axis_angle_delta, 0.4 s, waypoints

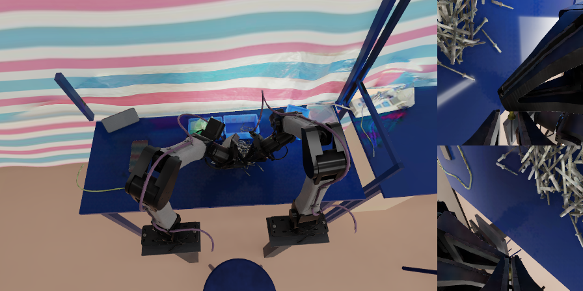R 240 -67 92, -21 78 -59, -11 -61 -78, 2. L 221 -49 94, -14 -77 -63, -9 -62 78, 14. Camera -172 44 973, 48 -1 -88, -6 -100 -2

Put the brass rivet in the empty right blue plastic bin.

right position: 1.6 -3.0 1.5; gripper: 0.0
left position: 0.6 2.3 1.4; rotation: 0.77 0.13 0.62 3.0; gripper: 1.3
